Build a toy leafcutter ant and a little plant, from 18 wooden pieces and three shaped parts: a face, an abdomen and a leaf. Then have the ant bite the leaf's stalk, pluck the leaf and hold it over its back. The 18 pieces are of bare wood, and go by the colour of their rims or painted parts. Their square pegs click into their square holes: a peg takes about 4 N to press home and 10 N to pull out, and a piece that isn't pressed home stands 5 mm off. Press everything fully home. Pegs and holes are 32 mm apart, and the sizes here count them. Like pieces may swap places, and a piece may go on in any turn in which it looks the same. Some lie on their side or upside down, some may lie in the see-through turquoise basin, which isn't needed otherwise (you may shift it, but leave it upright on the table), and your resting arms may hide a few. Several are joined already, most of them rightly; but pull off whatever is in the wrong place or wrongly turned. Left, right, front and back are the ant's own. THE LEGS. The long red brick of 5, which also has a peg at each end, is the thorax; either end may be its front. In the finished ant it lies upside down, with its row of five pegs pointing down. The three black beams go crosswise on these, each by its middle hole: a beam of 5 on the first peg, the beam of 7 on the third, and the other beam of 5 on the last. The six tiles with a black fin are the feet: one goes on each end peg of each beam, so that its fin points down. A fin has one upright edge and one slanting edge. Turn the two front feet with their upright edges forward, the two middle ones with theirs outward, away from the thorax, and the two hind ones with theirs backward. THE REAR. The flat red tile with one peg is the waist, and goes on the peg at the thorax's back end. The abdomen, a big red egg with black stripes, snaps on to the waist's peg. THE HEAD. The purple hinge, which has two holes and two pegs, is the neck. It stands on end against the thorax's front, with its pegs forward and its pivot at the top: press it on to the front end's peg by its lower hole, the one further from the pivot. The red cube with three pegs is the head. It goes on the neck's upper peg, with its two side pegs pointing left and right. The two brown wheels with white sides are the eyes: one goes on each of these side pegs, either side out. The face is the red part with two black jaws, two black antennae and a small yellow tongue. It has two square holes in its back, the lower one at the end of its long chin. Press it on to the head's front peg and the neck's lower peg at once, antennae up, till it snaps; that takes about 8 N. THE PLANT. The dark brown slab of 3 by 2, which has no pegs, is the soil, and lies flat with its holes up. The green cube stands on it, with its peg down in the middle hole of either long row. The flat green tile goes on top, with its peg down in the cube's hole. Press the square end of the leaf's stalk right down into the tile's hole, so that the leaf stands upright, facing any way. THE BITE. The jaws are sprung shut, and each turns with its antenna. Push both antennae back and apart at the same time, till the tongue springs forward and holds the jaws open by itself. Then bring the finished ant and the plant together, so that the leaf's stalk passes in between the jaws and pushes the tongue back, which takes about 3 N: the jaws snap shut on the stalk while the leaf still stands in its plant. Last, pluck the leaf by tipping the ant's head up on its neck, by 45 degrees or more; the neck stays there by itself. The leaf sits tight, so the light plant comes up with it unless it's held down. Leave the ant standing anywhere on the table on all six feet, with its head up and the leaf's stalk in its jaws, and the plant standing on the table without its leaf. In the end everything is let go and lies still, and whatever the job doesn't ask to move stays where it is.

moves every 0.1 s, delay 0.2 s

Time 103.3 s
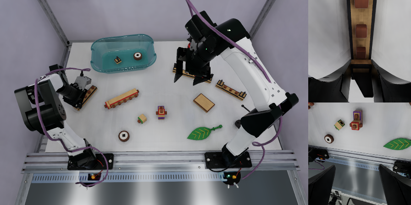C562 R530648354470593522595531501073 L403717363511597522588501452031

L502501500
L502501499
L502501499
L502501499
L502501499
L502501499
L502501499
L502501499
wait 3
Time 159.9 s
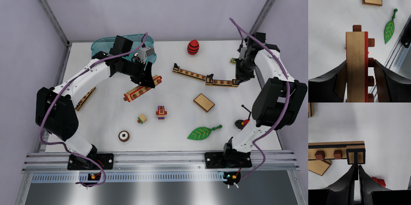C562 R600690383504595532600497497005 L500673366577562513553449432043

R465461512512471500495
R464461510513471500495
R464462509513472500495
R464461507513472500495
R463461507513472501495
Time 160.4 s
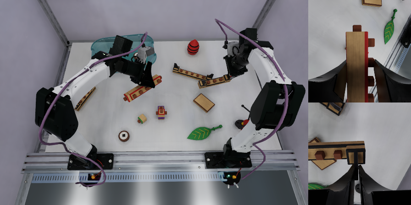C562 R590684385494592538595494529005 L500672366577562514552449432043

R462461507513471501495
R462460506514471501495
R461459504514471501495
R461459502514471501495
R461458502515472501495
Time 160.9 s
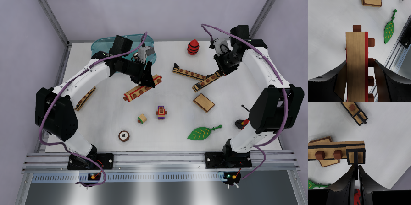C562 R578679387484590541581488558005 L500672366578562514552450431043

R460458500515472501495
R460458498515472502495
R460457498515471502495
R460457497515472502495
R460457495516472502495
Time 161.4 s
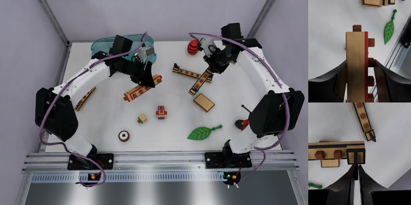C562 R566673387472586543558479579005 L500672366578562514552450431043

R459457493516472503495
R459456491516471503495
R460456490516472504495
R459456489516472504495
R459456487516472504495
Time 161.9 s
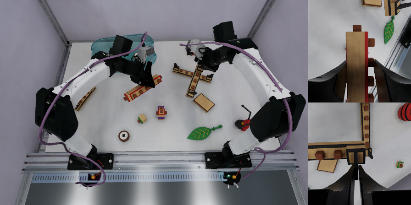C562 R554667385461582542530468590005 L500672366578562514552450431043

R459454486517472504495
R460453484517472504495
R461453482517472505495
R461453480517472505495
R462454478518472505495
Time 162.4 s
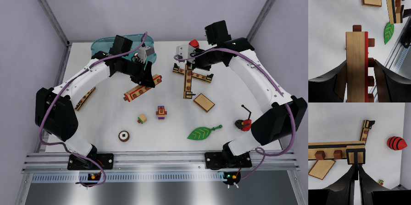C562 R541660381449577538499455589005 L500672366578562514552450431043

R462454476518472505495
R462453474518472506495
R463452474518472507495
R464452473518472507495
R464455472517472507495
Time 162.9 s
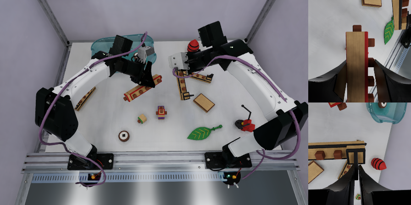C562 R530653375439572533475443578005 L500672366578562514552450431043

R464459471516473507495
R473464476512479507495
R477473485509485507495
R481479493507490507495
R480483497505492506495
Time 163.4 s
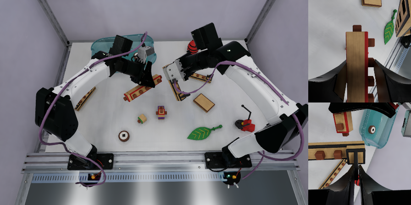C562 R521649369431568525457434561005 L500672366578562514552450431043

R479486500505493507495
R480488502504493506495
R481489503503494507495
R482490502503494506495
R482489501503495507495
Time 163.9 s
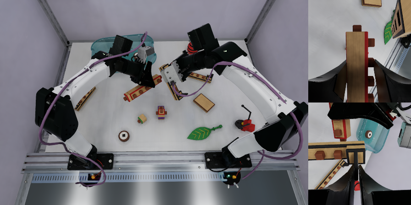C562 R517650370431568523454433558005 L500672366578562514552450431043

R482488500503494507495
R483488500502495507495
R485489499501495506495
R487489497501495506495
R488486496502496506495
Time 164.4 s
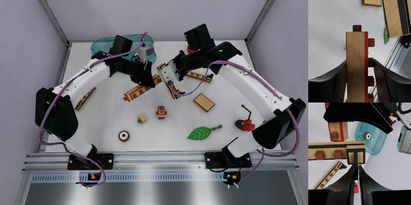C562 R515651372430568523453432557005 L500672366578562514552450431043

R489483495502496507495
R489483495502496507495
R490484496502496507495
R490484496502496507495
R491484496502496507495
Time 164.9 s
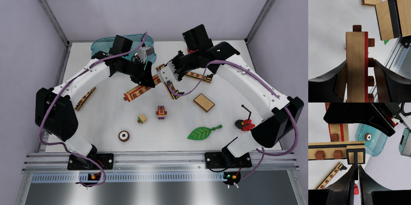C562 R514652372430568523453433557005 L500672366578562514552450431043

R491484495501496506495
R491484495501496506495
R491484495501496506495
R491484495501496506495
R491485495501496506495
R491485495501496506495
R492485496501497506495
R492485496502497506495
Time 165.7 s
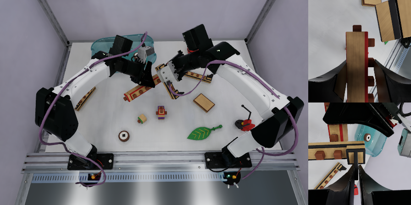C562 R514651371429567522453432556005 L500672366578562514552450431043

R493485497502497505495
R493485497502497505495
R493486497502498505495
R493486497502498505495
R493486497502498505495
R494486497502498505495
R494486497502498505495
R494486497502498505495
R495487497501498505495
R495487497501498504495
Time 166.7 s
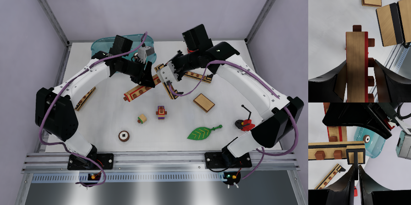C562 R513651371429567522453432556005 L500672366578562514552449431043

R496487497501498504495
R496487498501498504495
R496487498501498504495
R495489501502499504495
R495491504502499504495
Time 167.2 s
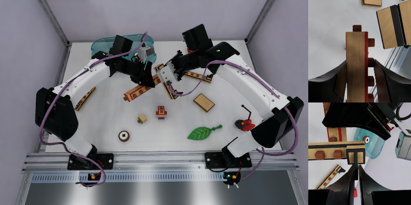C562 R513651371428566521453431556005 L500672366578562514552449431043

R495492506502500504495
R495494507501500504495
R494496508501500503495
R494498509
R494497508501500503495
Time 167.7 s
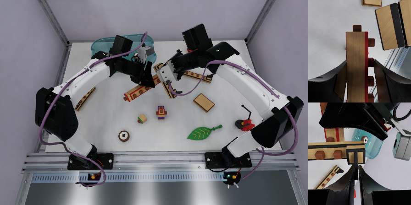C562 R512651372427565522454430555005 L500672366578562514552449431043

R496494507501500503495
R496491504502500504495
R497491503502500503495
R497491503501500503495
R497492502501500503495
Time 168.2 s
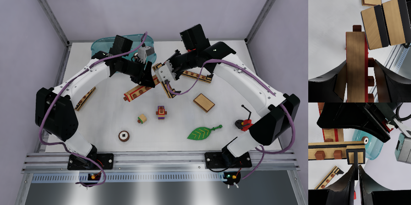C562 R511652374427565522454430555005 L500672366578562514552449431043

R498492502501500503495
R498492502501500503495
R498492502501500503495
R498492502501500503495
R497492502501500503495
R498492502501500503495
R498493502
R498493502
R498493502
R498493502
R498493502
R498493502
R498493502
R499494502
R500496501
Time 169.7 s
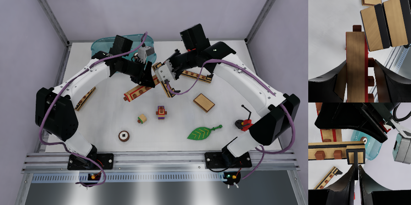C562 R511651374426564522454429554005 L500672366578562514552449431043

hold
hold
hold
hold
hold
hold
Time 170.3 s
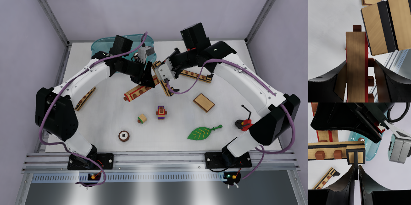C562 R510650374425563522455428554005 L500672366578562514552449431043

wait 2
R499501500499499499495
R497502501
R497502503 L502498497500501499490
R498506504500499499495 L503496495500502498490
R498509501 L505493495500503497490
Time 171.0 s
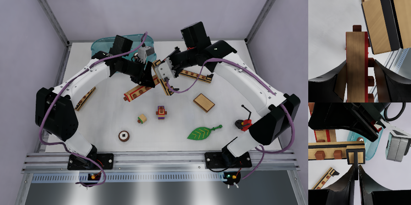C562 R510649375425562523456428553005 L500672366578562514552449431043

R498510499499499498495 L507490495501503496490
R497514495497498498495 L508487497503503495490
R496518491495497497495 L509484500504503494490
R495523486492497497495 L510480503507503493490
R494527481490496496495 L512476506509503492490
R496529480489496496495 L512475507509503491490
R496531479488496496495 L512474507510503491490
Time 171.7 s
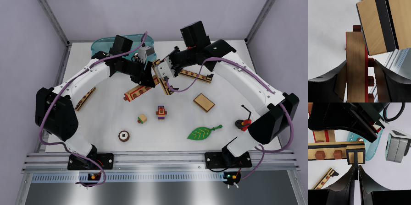C562 R510649375425562522456428554005 L501672367578561514552450431043

R496530480488496496495 L511475506509503492490
R496530480489496496495 L510475505508503493490
R497530480490497496495 L510475505508503492490
R497530480491497496495 L510475504508503492490
R497530479495500496495 L510475504508503492490
R498530477499503496495 L510476503508503492490
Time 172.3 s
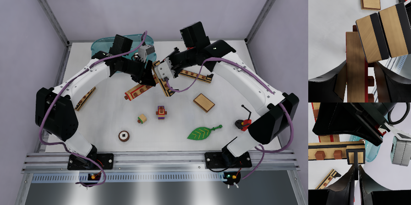C562 R509650374424562521457429555005 L501671368579560515551450430043

R498530477502506496495 L510477502507503493490
R499529479504508496495 L510478502507503493490
R499526483506509497495 L510479500506504493490
R500523487507511497495 L510481498505504493490
R500521492508511498495 L510482496504505493490
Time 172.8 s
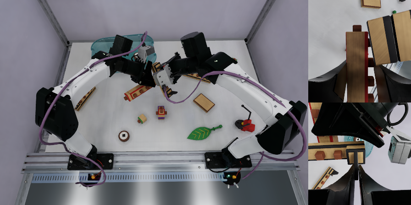C562 R509650371425557534462421548005 L501672367578561514552449431043

R500518496509512498495 L510483493502505493490
R500516501509511499495 L513481485500508492490
R501513505510510499495 L516479478498510490490
R501512510508508499495 L519475471497513488490
R501511514506507498495 L522471464495516486490
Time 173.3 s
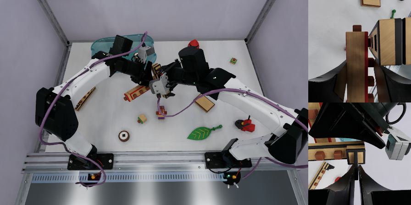C562 R509651369429550549468415541005 L501672366578561513551449431043

R504511510506505499495 L521471465495516486490
R505513508507503501495 L521471465496516486490
R500509513502503498495 L521472466496516486490
R494505518497503494495 L521472465496516486490
R493504519496503492495 L520472466496516486490
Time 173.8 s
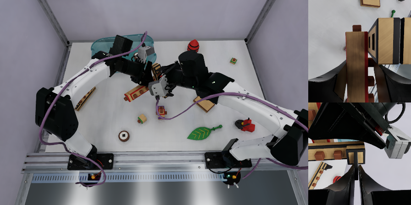C562 R509651369428546552471412538005 L501672366578561513552448432043

R496507513500506494495 L520472466497516486490
R500510505506508497495 L522472463497517487490
R501510502508508498495 L523472462497518487490
R505510507506505500495 L523472462497518487490
R506510511504500501495 L522472464497517487490
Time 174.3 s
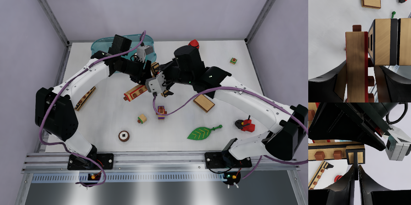C562 R508651370432551552468415542005 L500672366578560513552448433043

R506510514502497502495 L522473465497516487490
R506510514502495502495 L521473466497516487490
R502510511504499499495 L521473466498516487490
R499510508505504497495 L521473466498517487490
R499510508506506496495 L521473466499517487490
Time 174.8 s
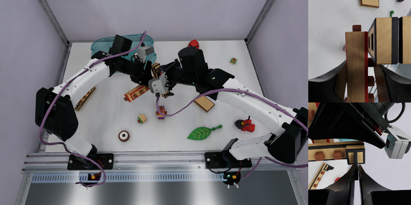C562 R509651370427550547469415542005 L501672366579560513552446434043

R500510509506506496495 L521473466499517487490
R502510511505506497495 L521473466499517487490
R501510510505505497495 L521473466499517487490
R500510509504504498495 L521473466499517487490
R500510509504504498495 L521473466499517487490
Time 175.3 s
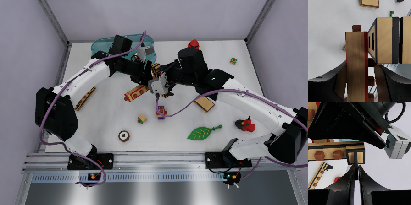C562 R508651370429550549469415541005 L501672366579560513552446434043

R500510509504503498495 L521473466499517487490
R500510509504503498495 L521473466499517487490
R500510509504503498495 L521473466499517487490
R500510509504503498495 L521473466499517487490
R500506505502502499495 L516480474499513491490
R501502500499500500495 L511487483499509494490
R501500498 L506493490500505496490
R502499497 L503497495500503498490
R502498496499500500495 L501500499500501500490
R502498496 L499503502501499501490
R502498496 L497506504501498503490
R502499496 L495508506501497504490
R502498496 L493509508501496504490
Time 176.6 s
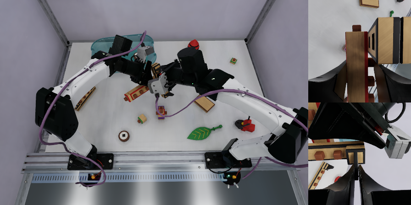C562 R509651370429550549469415542005 L501672366579560513552446434043

R502498496 L492511510502496505490
R502498496 L491512510502495506490
R502498496 L491513511502495506490
R502498497 L490514512502494507490
R502498497 L489515512502494507490
R502498497 L489515512502494507490
R502498497 L489514512502494507490
R502498497 L489514512502494507490
R502498497 L489514512502494507490
R502498497 L490514512502494507490
R501498497 L489514512502494507490
R501498498 L489514512502494506490
R500498499 L489514512502494507490
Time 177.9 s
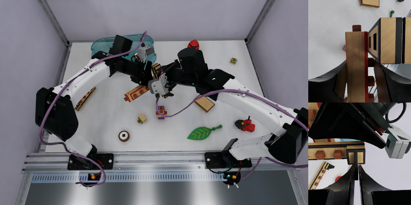C562 R509651369429551549469415543005 L501672366578561513552447434043

L489514513502494507490
R500498499 L489514513502494507490
R500498499 L489514513502494506490
R500498499 L488513513502494506490
R500498499 L488513513502494506490
R500498500 L489513513502494506490
R500498499 L489513512502494506490
R500498499 L488513513502494506490
R500498499 L489513513502494506490
R500498500 L488513513502494506490
R500498500 L488513512502494506490
R500498500 L489513512502494506490
R500498499 L489513512502494506490
R500498499 L488513512502494506490
R500498499 L488513513502494506490
R501498500 L489513512502494506490
R501498500 L489513512502494506490
R501500500 L494507506501497503490
R500502500499500500495 L500501500500500500490
R500502500 L500501500500500500521
R499502500 L499502502501499501521
R499503501 L498503503501499501519
R497500504 L497503502
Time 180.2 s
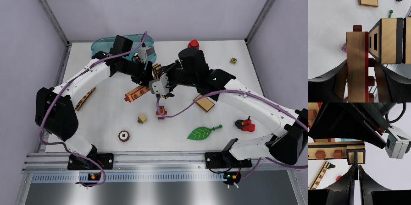C562 R510652368430553548468416544005 L501672366579560512551446433061

R496498506 L497504501
R496497507503500501495 L497504501
R496497508503500501495 L497504501
R495496508503500502495 L490491501501499501500
R495495508504501502495 L482478500503499500500
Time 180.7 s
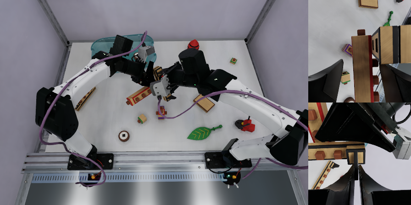C562 R510653367430554546466418546005 L501671366579560513551447433063

R495495509504501502495 L478468500504499500500
R496495509504501502495 L469462500504499500500
R496495509504501502495 L465459496503499501500
R496495509504501502495 L469467491
R498499510501504502495 L468471490500498502500
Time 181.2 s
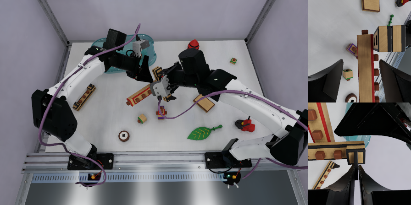C562 R510653367430554546466418546005 L494662370579559519554449433063

R500503511497507503495 L466474490499496502500
R501504512496507503495 L470478491499495502500
R504510513492511503495 L466477496500491503500
R507515515488514503495 L464478498500488504500
R506515514489513502495 L469484497500490504500
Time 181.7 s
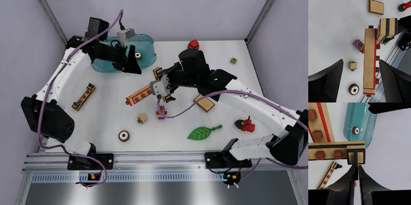C562 R511654367430555546471420552005 L482652372575560527561451437063

R506514516488515503495 L463487500499486505500
R507513517487517503495 L460491499497484506500
R505510516490515503495 L468493498497487505500
R507513516489516503495 L479495495497491504500
R510520514486518502495 L491497491498496503500
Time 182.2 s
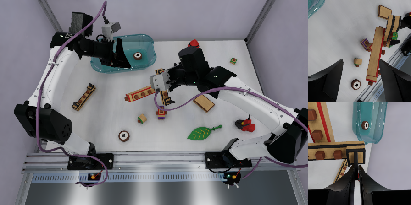C562 R513656368434559547482427566005 L470648376568562538571454447063

R512525514483520502495 L495498490498498502500
R513527514482522502495 L496497491498498502500
R513527512482523502495 L497497491
R513526511482523502495 L497496491
R513525510483524502495 L497497491
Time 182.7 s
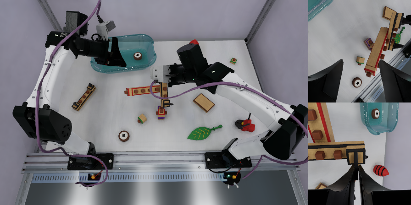C562 R517661370441566547498441581005 L469648375567563539573454449063

R514525510483524502495 L497497492
R514526509483525502495 L497497492
R514525508483525502495 L497497492
R514525508484525502495 L497497492
R514524507484525501495 L497497492
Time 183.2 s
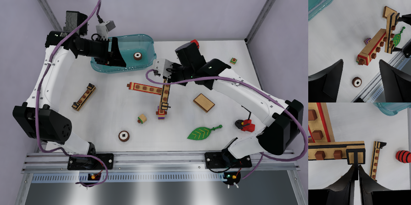C562 R522668370451574546525461589005 L468648375567564539573454449063

R514524506484526501495 L498496492
R514523506485526501495 L499496494
R514523505485526501495 L500497496
R515523505485526500495 L500500499
R514522505486527500495
